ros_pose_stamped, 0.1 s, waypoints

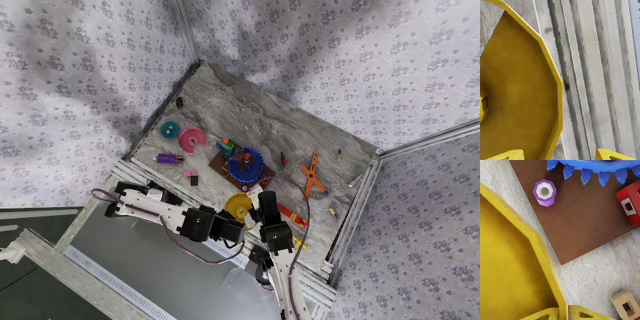R 202 -111 164, 23 32 -92, 83 -56 2, 3. L 66 -43 214, -5 -25 -97, -98 18 0, 32. Camera 168 -44 942, 20 11 -97, 50 -87 0
right_pose: {position: {x: 0.2021, y: -0.1111, z: 0.1640}, orientation: {x: -0.863, y: -0.463, z: -0.181, w: 0.086}}
right_gripper: {position: 0.0031}
left_pose: {position: {x: 0.0662, y: -0.0429, z: 0.2144}, orientation: {x: 0.635, y: -0.761, z: 0.082, w: 0.099}}
left_gripper: {position: 0.0316}

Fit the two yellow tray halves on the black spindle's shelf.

right_pose: {position: {x: 0.2018, y: -0.1113, z: 0.1646}, orientation: {x: -0.863, y: -0.463, z: -0.182, w: 0.086}}
right_gripper: {position: 0.0000}
left_pose: {position: {x: 0.0653, y: -0.0475, z: 0.1889}, orientation: {x: 0.637, y: -0.760, z: 0.081, w: 0.097}}
left_gripper: {position: 0.0305}
